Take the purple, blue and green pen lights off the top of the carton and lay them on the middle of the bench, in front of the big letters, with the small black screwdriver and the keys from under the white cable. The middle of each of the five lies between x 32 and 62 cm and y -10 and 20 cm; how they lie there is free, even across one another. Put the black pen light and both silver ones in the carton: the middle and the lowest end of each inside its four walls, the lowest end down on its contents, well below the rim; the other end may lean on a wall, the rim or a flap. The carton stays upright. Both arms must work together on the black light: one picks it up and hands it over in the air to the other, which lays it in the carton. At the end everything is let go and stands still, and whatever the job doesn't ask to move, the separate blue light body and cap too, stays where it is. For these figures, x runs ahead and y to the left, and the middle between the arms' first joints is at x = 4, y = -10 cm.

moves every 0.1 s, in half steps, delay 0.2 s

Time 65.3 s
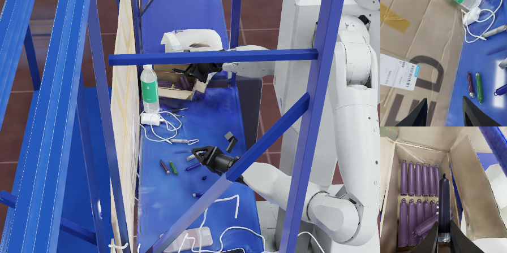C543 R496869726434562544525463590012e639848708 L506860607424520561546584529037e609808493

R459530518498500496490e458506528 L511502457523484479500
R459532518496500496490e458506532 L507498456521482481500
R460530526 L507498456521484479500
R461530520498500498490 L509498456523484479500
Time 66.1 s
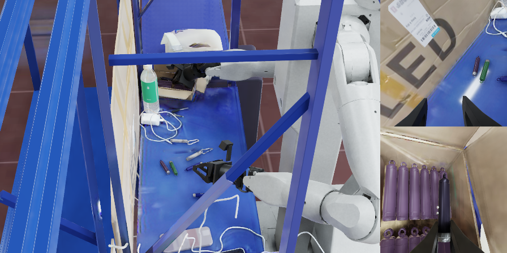C543 R484882732438567541523465591012e626850713 L507858589416524548553554565037e615798487

R498500504 L504498470513490489500e513480491
R498500504500500500514 L505500478511492491500
R500502500500500500509 L509504480511492491500
R500500502500500500507 L511506483509494490500
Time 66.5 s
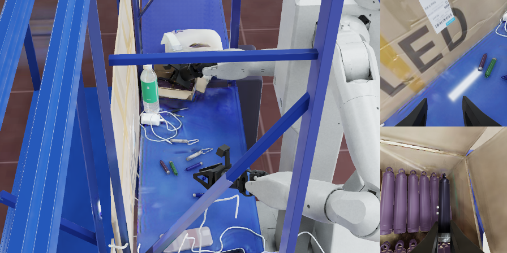C543 R481883733438567541523465591012e623850717 L507857580414527543550537578037e617791484

Re499494524 L505502482506496492500
Re498492530 L503498486506496494500
L501496486506496494500
L503500488506496494500
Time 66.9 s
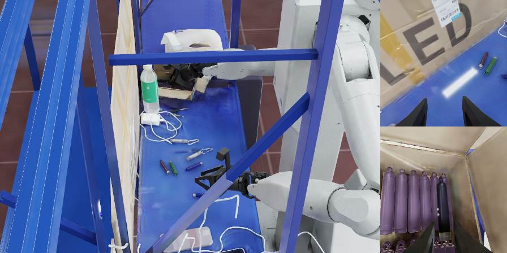C543 R481884733438567541523466591020e623850719 L508857577414530541549529582037e618788483

L503500488504496496500
Re499494522 L502500494
Re499494522
hold
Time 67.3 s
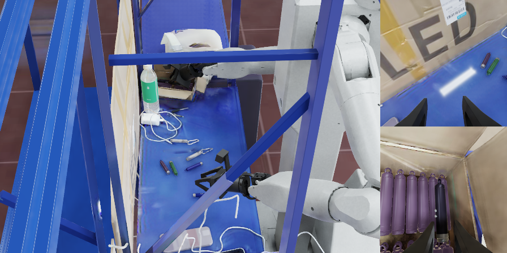C543 R481883733438567541523465591020e622849721 L509857574413531540547524585037e618786482

hold
hold
hold
hold
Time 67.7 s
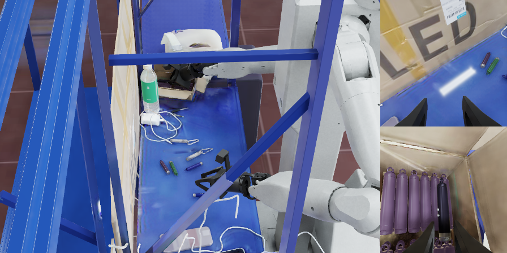C543 R481883733438567541523465591020e622848723 L509857574414531540547524585037e618786482

hold
hold
hold
hold
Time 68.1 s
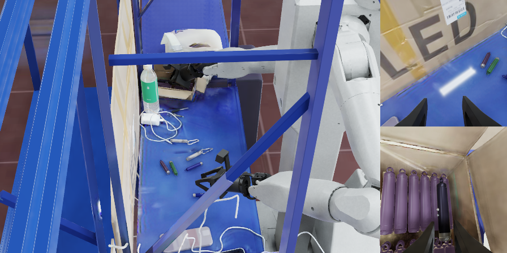C543 R481884733438567541523466591020e622848723 L509857574414531540547524585037e618786482

hold
R509480488500498502500
R515460477502498506500
R524440461501496510500
R531432452501496510500e536490506
R533450442495496510500e538490502
R530470436491496510500
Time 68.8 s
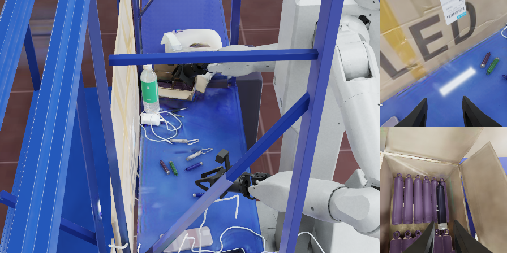C543 R483877730435564541523465591020e625847723 L509857574414531540547524585037e618786482

R528488439489498511495
R528498436487500511495
R528508430487498511500
R528512430485498511500
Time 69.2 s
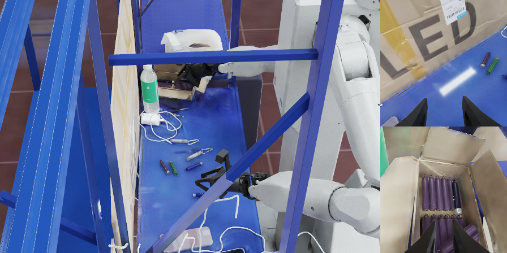C543 R490869717429560537524472593017e633846721 L509857574414531540547524585037e618786482

R526518437485500511500
R524522439485502511500
R522532439485500509500
R519538445488500507500
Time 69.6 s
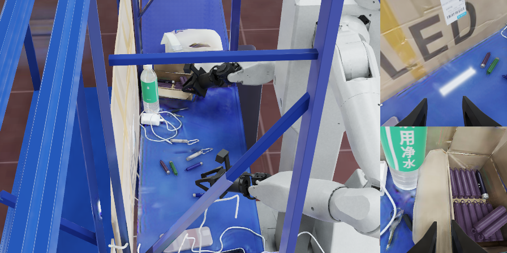C543 R495871704424557531525483595015e641845715 L509857574414531540547524585037e618786482

R512528469492500504500e520500461
R509522475494502502500e516502459
R508520472492502504500
R506520474492502506500
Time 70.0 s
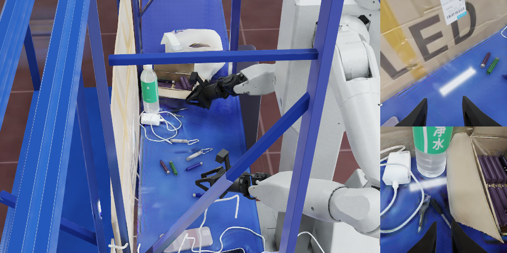C543 R498878694421556526525491596015e645845709 L509857574414531540547524585037e618786482

R507522476494500502500
R505512484
R503508486498500502500
R503506488498500504500
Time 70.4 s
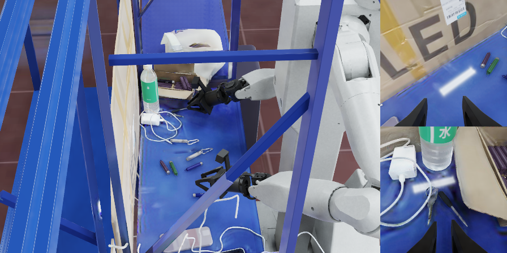C543 R499882691420555524526496596015e647845706 L509857574414531540547524585037e618786482

R505510484496500502500
R505510484
R503510484496500502500
R501508486
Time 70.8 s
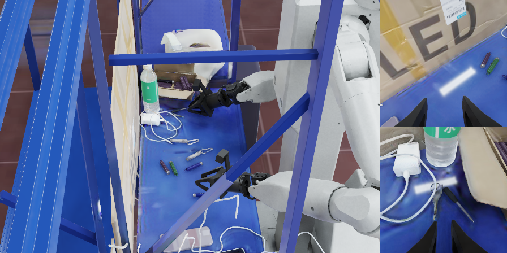C543 R500883689419554524527497596015e648845705 L509857574414531540547524585037e618786482

R500504492
R500500496
R498498496
R498498496
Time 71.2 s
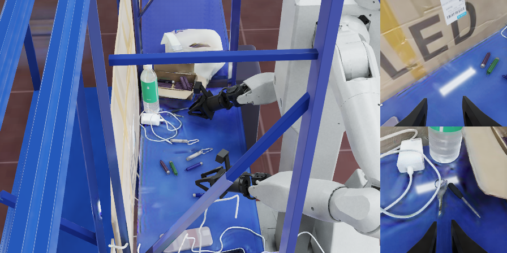C543 R500885687419554523527499596015e648845704 L509857574414531540547524585037e618786482

hold
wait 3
R488510501496502496500
R476520505495502490500
R480516501496502492500
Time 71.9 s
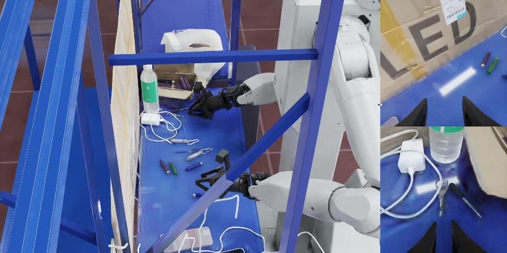C543 R500885687419554523527499596015e648845704 L509857574414531540547524585037e618786482

R473504508500502496500
R478510507
R482516507498502496500
R484512507498502496500
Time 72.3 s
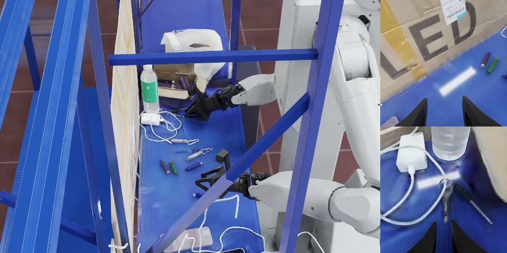C543 R496888686422559522527500596015e643847701 L509857574414531540547524585037e618786482

R486508505
R486506505
R488510505
R486512505
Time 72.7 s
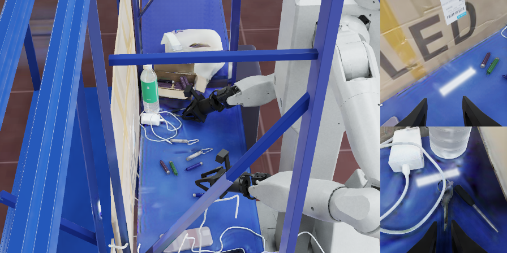C543 R494890687424561522528500596015e640848700 L509857574414531540547524585037e618786482

R490512507
R496512506
R502512506
R504512506
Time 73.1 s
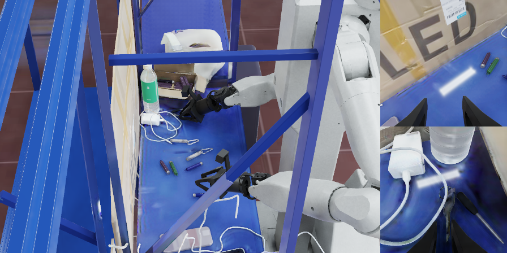C543 R491891688423560522528500596015e638849700 L509857574414531540547524585037e618786482

R502512506
R504512506500500496485
R504512506500500496485
R505512510
R502508508
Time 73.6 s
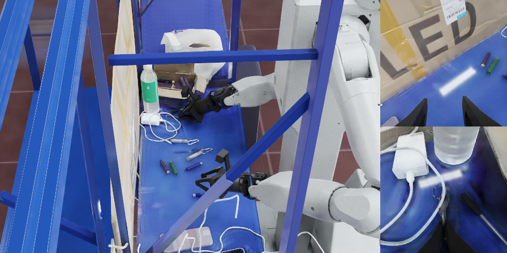C543 R491891687422560520526502596004e638849700 L509857574414531540547524585037e618786482

R504508508
R504510508
R503510510
R503508510
R504510508
R504510508
R504510508
R504510508
R503510510
R520504505
R536500500
R553496491
